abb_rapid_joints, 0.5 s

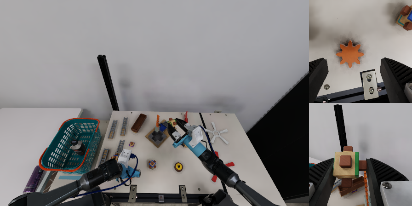R joints 28 58 -31 -18 -28 22, 301 -75 312, 78 62 7, 62 -78 -9, 43. L joints -56 57 -35 9 60 -48, 129 157 82, 24 -13 -96, -19 -98 8, 76. Camera -87 36 853, 70 -2 -71, 1 -100 3
T_ROB_R: MoveAbsJ [28.3,57.8,-30.6,-18.2,-28.2,21.6], vmax, fine, tool0;
T_ROB_R: g_MoveTo 42.7;
T_ROB_L: MoveAbsJ [-55.7,56.5,-34.7,8.6,59.5,-47.7], vmax, fine, tool0;
T_ROB_L: g_MoveTo 75.9;

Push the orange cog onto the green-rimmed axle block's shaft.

T_ROB_R: MoveAbsJ [29.0,58.2,-30.4,-17.0,-27.8,20.8], vmax, fine, tool0;
T_ROB_R: g_MoveTo 0.0;
T_ROB_L: MoveAbsJ [-58.1,58.9,-32.1,12.3,57.9,-51.2], vmax, fine, tool0;
T_ROB_L: g_MoveTo 76.3;
